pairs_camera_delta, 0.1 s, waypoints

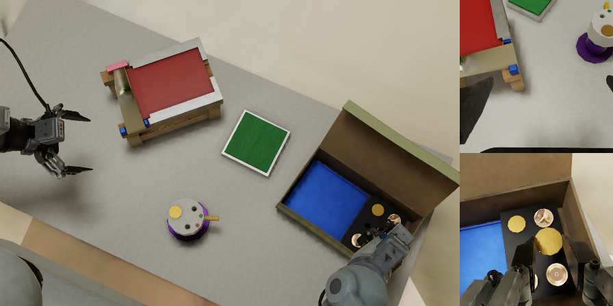R 332 171 1235, 41 -21 89, 72 68 -17, 27. L -279 -16 1185, 71 10 70, 10 97 -24, 101. Camera 1380, 0 -24 -97

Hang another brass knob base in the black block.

R: position x=+10 y=+4 z=+22 rotation rx=+0.0 ry=+0.7 rz=+2.4 grip=-27 | L: position x=+0 y=+1 z=+0 rotation rx=+0.1 ry=+0.0 rz=-0.1 grip=+1
